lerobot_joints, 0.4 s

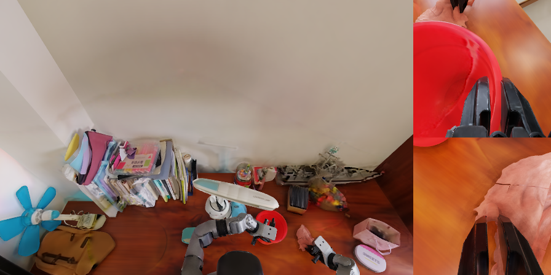R joints 9 -62 -12 38 27 -8 69, 183 -365 42, 52 42 -75, 63 -78 0, 9. L joints -77 6 -62 11 -25 39 -49, 196 -179 114, -24 -68 -70, -88 45 -13, 7. Camera -55 66 1034, 68 4 -73, 3 -100 -3
{"right_j1.pos": 9.4, "right_j2.pos": -62.3, "right_j3.pos": -12.2, "right_j4.pos": 37.6, "right_j5.pos": 26.8, "right_j6.pos": -8.1, "right_j7.pos": 69.2, "right_grip.pos": 11, "left_j1.pos": -76.6, "left_j2.pos": 5.7, "left_j3.pos": -62.2, "left_j4.pos": 11.2, "left_j5.pos": -25.0, "left_j6.pos": 38.7, "left_j7.pos": -48.5, "left_grip.pos": 9}

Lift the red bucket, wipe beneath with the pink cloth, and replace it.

{"right_j1.pos": 9.2, "right_j2.pos": -62.1, "right_j3.pos": -12.0, "right_j4.pos": 37.9, "right_j5.pos": 27.0, "right_j6.pos": -8.1, "right_j7.pos": 70.0, "right_grip.pos": 56, "left_j1.pos": -76.2, "left_j2.pos": 5.4, "left_j3.pos": -63.0, "left_j4.pos": 11.2, "left_j5.pos": -24.8, "left_j6.pos": 39.4, "left_j7.pos": -48.6, "left_grip.pos": 62}
